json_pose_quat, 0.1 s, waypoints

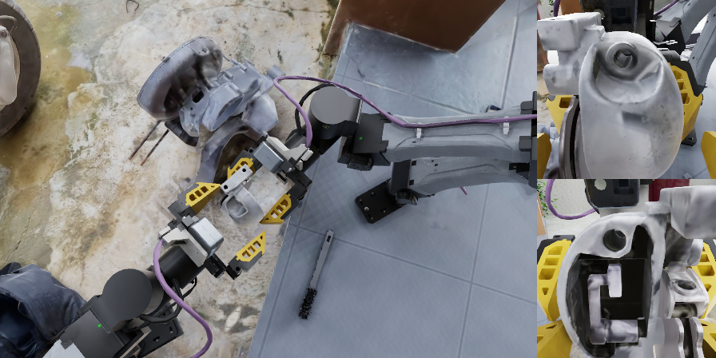R 99 -16 442, -28 96 -1, 96 28 -2, 65. L 91 9 449, 26 -96 -7, -96 -26 1, 93. Camera 1 2 976, 21 -11 -97, -48 -88 0
{"right": {"position": [0.099, -0.016, 0.442], "rotation": [0.567, -0.432, -0.563, -0.418], "gripper": 0.065}, "left": {"position": [0.091, 0.009, 0.449], "rotation": [0.416, 0.584, -0.442, 0.539], "gripper": 0.093}}

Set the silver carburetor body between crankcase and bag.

{"right": {"rotation": [0.565, -0.434, -0.562, -0.420], "gripper": 0.025}, "left": {"position": [0.092, 0.007, 0.458], "rotation": [0.421, 0.575, -0.432, 0.553], "gripper": 0.051}}
